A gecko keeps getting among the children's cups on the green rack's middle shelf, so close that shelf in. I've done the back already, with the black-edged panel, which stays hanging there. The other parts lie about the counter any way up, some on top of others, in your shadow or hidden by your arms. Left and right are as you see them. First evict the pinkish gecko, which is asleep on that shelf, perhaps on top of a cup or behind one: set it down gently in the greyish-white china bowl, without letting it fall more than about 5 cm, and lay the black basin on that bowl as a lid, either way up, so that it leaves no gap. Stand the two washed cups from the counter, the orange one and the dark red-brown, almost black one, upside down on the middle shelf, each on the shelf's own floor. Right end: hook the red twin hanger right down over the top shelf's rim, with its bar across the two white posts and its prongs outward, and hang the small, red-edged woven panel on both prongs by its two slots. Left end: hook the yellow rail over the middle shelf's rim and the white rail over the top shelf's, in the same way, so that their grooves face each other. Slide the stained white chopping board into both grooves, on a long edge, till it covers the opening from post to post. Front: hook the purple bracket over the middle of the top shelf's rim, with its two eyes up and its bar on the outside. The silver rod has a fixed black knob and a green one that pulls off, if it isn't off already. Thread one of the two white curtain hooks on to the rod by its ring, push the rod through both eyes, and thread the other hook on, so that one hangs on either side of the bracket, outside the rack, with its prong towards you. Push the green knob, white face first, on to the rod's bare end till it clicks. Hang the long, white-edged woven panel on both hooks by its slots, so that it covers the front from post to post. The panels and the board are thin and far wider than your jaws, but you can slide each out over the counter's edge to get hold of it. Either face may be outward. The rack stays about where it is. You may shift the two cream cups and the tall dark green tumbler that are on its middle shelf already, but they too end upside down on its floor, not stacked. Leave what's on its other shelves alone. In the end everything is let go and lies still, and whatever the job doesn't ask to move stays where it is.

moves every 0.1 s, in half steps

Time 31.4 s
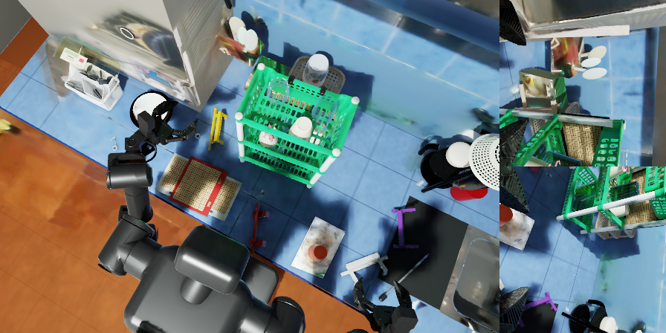C575 R597769241508559581600500491095e540780161 L449768378565526571574500433095e404796270

L505482493495514498460
L512464484492528498460
L511432478491540496460
L517418465485552494460
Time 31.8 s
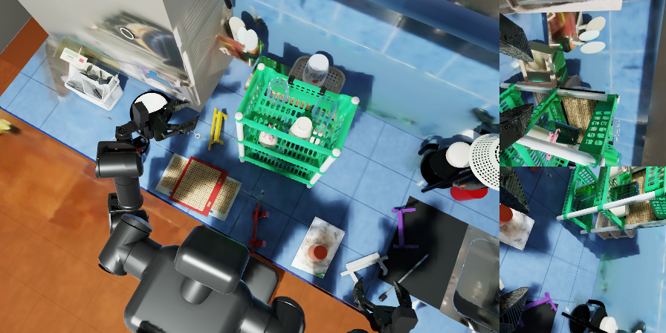C575 R597769241508559581600500491095e540780161 L454760371582529549554491416055e396790282

L517406456486552496472
L525404445486548496482
L536414432489540497492
L542422427490532499500
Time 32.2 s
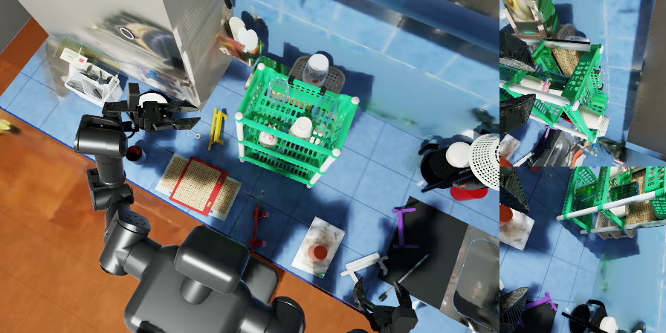C575 R597769241508559581600500491095e540780161 L459745360594529519525481405033e387777299

L547440419494516501500e420418524
L555442401494508501500e428424519
L575458379497496504500e429440496
L590470361500482504500e409442468
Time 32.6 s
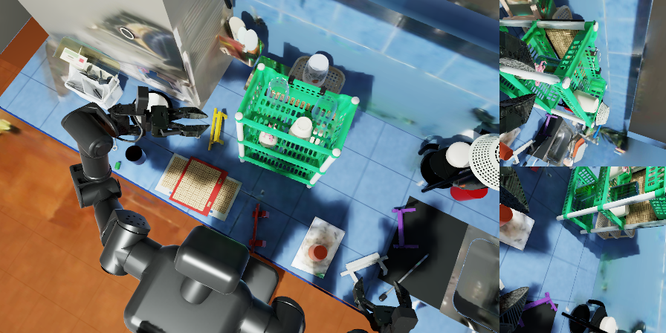C575 R597769241508559581600500491095e540780161 L468739351594530513519480404033e378768302

L604504358505462504500e411464442
L613540357503444505500e425482434
L617584369499428507500e457506444
L615622377498416508500e510534472
